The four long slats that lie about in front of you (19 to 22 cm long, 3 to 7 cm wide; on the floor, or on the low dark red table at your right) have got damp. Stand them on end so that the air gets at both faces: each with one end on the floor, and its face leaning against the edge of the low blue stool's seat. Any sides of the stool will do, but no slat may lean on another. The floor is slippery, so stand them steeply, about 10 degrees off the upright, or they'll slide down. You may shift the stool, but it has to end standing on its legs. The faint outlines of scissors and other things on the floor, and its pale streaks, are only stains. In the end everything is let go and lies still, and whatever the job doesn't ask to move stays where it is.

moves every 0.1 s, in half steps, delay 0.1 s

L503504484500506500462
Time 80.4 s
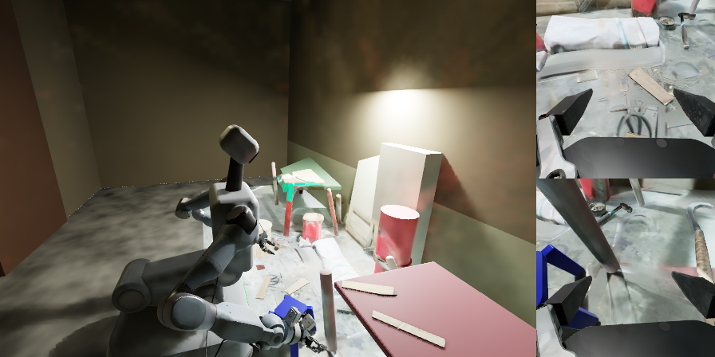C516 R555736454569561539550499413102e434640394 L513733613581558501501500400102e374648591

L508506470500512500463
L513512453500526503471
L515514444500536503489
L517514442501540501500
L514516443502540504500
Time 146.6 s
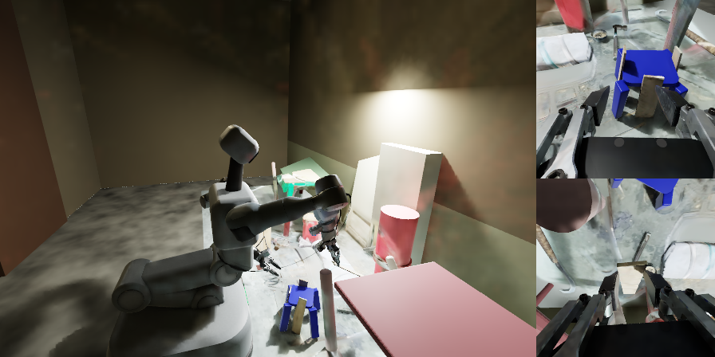C516 R587695521527596499482506598033e554573448 L517727548581554478476497403061e402648628

R486560528500512533490
R486562522502514534490
R485562516505516534490
R484564512505518534490e519578509
R482564508505518534490e516584503
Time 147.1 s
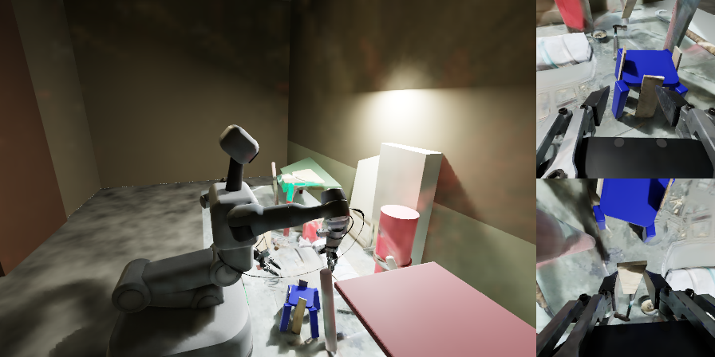C516 R580710527494600500493500600033e560587455 L517727548581554478476497403061e402648628

R478566507505518534490
R477564501506518532490
R476564497507518531490
R475562491506516529490
R477554490506514524490e496580486
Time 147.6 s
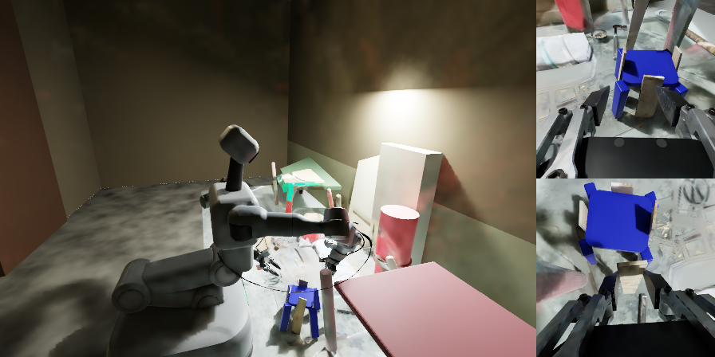C516 R572726528465593509509494599033e562606456 L517727548581554478476497403061e402648628

R484540491504510517490e493566483
R483530495505508515490
R486524495503508511490
R488522492503506508490
R490516493502504507490
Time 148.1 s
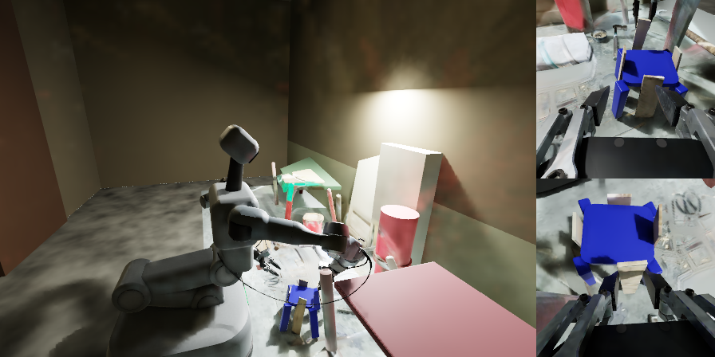C516 R567735527452586516519492598033e561619454 L517727548581554478476497403061e402648628

R494514495500504506490e492530485
R494512495502502504490e492532485
R493512496503504505490
R495510493
R495510493502502504490
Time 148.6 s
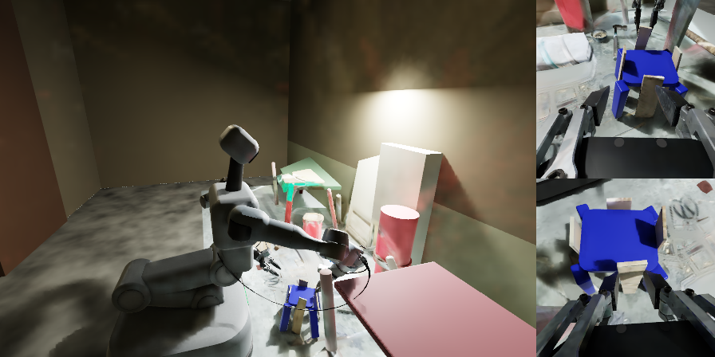C516 R564738527448583519522492597033e560625452 L517727548581554478476497403061e402648628

R498506496
R503504494
R504500496e497510492
R504500496e497510492
R503502497
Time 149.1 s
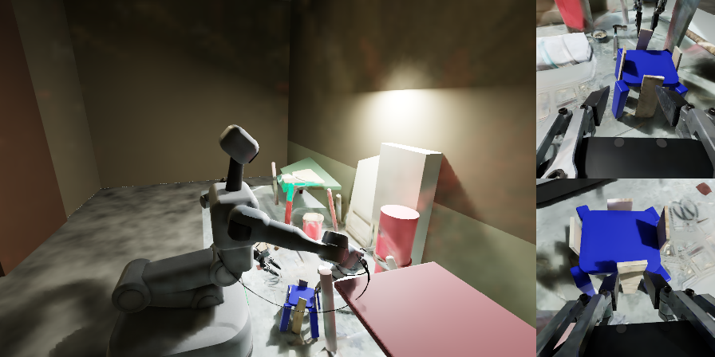C516 R563739526447582520523491597033e559627452 L517727548581554478476497403061e402648628

R504502496
R503500497
hold
hold
hold
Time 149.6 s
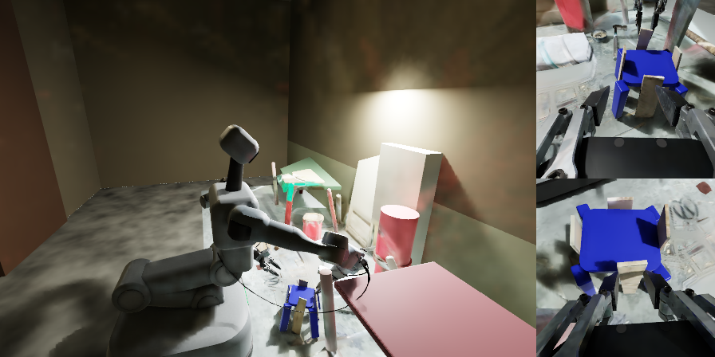C516 R564739526447582520523491597033e559627451 L517727548581554478476497403061e402648628

hold
R494504500
R492510500
R492508503
R496506502
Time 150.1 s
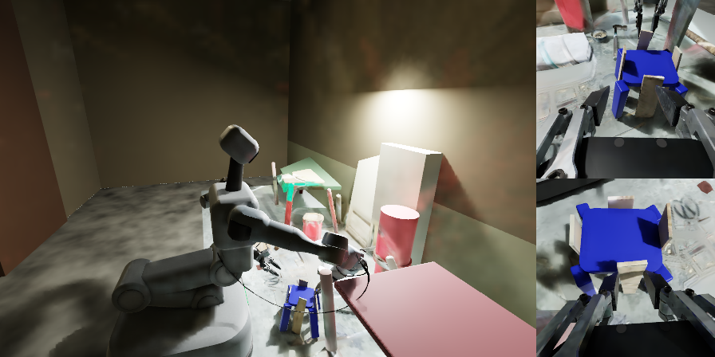C516 R563740526447582520523491597033e559628451 L517727548581554478476497403061e402648628

R497504503
R497506503
R500506503e496514499
R501506501e496516499
R500500500
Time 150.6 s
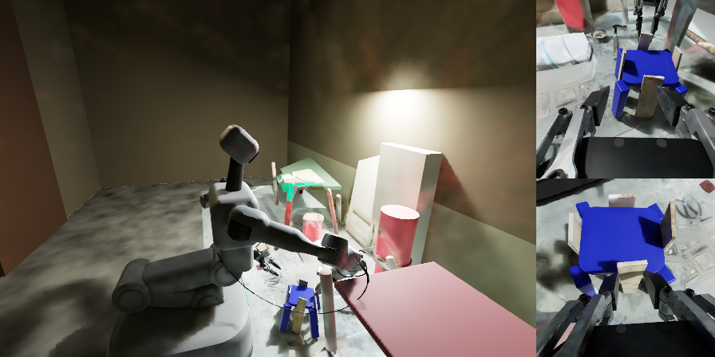C516 R562741526447582520523491597033e559629451 L517727548581554478476497403061e402648628

R500500500
hold
hold
hold
R500498503500498500516
R501498501500498500516
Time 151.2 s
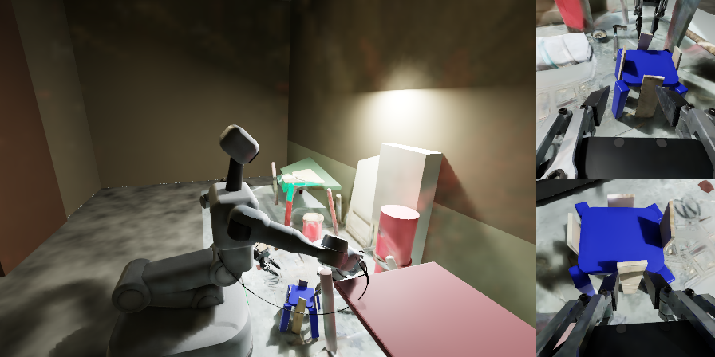C516 R562741526447582520523491597033e558630451 L517727548581554478476497403061e402648628

R513490501500500500514
R525484499500500500505
R540470503
R546460509
R541440529
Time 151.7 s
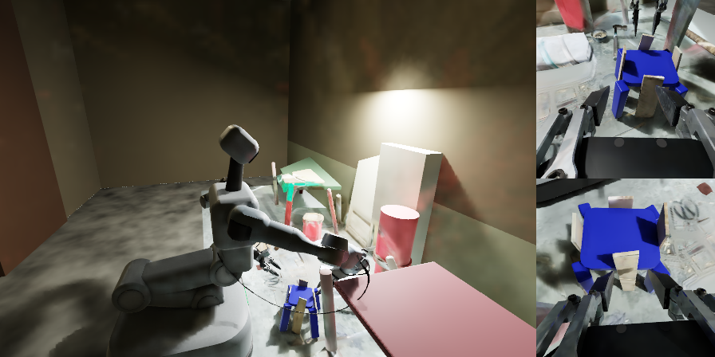C516 R566737526446582519522492597048e559629453 L517727548581554478476497403061e402648628

R531424546
R520428550
R514444539
R507472519
R503488508
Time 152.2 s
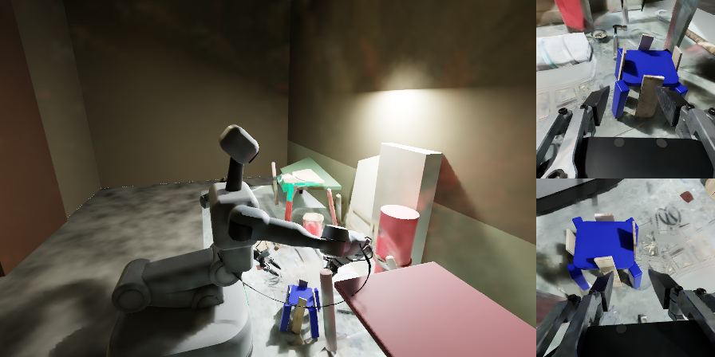C516 R571723535446582520523491597048e561623457 L517727548581554478476497403061e402648628

hold
hold
hold
hold
hold
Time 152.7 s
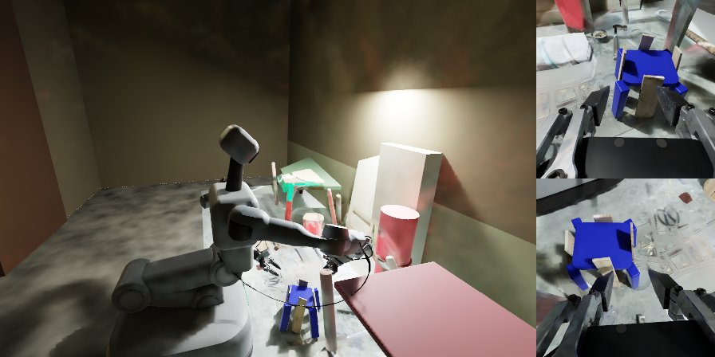C516 R571723535446582520522491597048e561622458 L517727548581554478476497403061e402648628

hold
hold
hold
hold
hold
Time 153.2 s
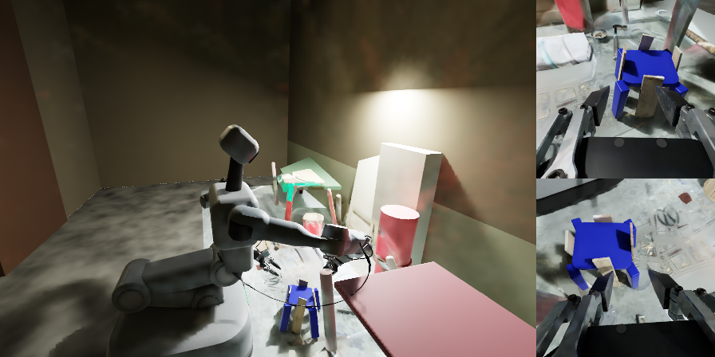C516 R571722535447582520522491597048e561622458 L517727548581554478476497403061e402648628

hold
hold
hold
hold
hold
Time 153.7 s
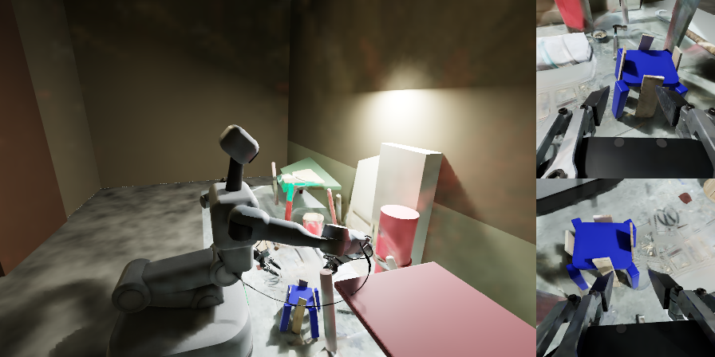C516 R571722535447582520522491597048e561622458 L517727548581554478476497403061e402648628

done
